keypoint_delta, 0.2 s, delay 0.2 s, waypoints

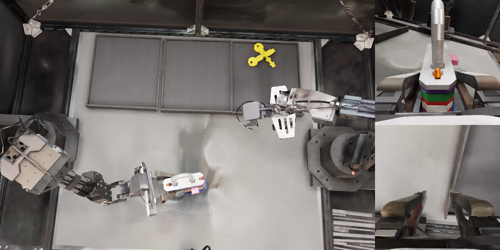R 276 972 251, 6 100 3, -11 -2 99, 34. L -22 994 54, 97 17 14, 18 -20 -96, 38. Camera 1061, 0 97 23, 100 0 0

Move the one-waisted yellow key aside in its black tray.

R490510552514499501504498508 L501492523495499526510490452
